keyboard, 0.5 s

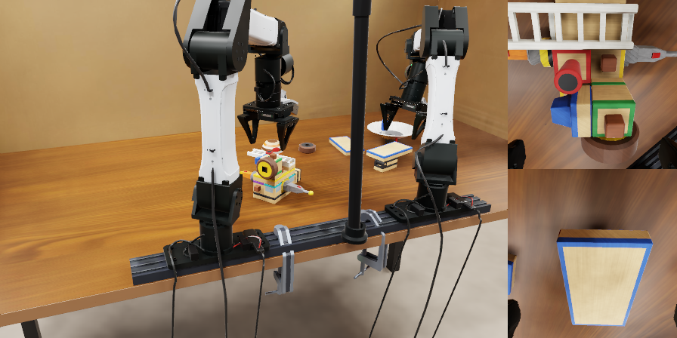R 423 423 1238, -25 95 -18, 59 1 -81, 95. L 31 366 995, 1 100 -2, 82 -2 -57, 83. Camera 517, 0 40 92, 100 1 0

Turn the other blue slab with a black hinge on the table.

R> a3 f8 s5 k5 j6
